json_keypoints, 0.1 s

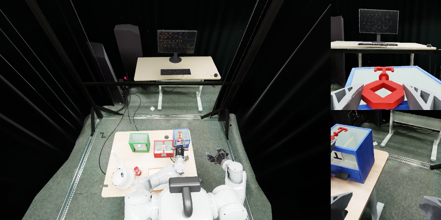R 361 -294 241, 78 24 -57, 30 -96 0, 79. L 515 -64 170, 99 -13 0, -13 -99 2, 43. Camera -57 72 1274, 64 -1 -77, -3 -100 -1
{"right": {"points": [267.1, -322.7, 310.1, 346.5, -246.4, 241.4, 375.6, -340.8, 241.3]}, "left": {"points": [395.7, -48.6, 169.9, 510.8, -94.9, 170.7, 518.7, -32.6, 169.5]}}

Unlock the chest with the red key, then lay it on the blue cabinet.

{"left": {"points": [393.7, -48.3, 164.9, 508.0, -101.1, 163.5, 517.6, -25.9, 162.9]}}
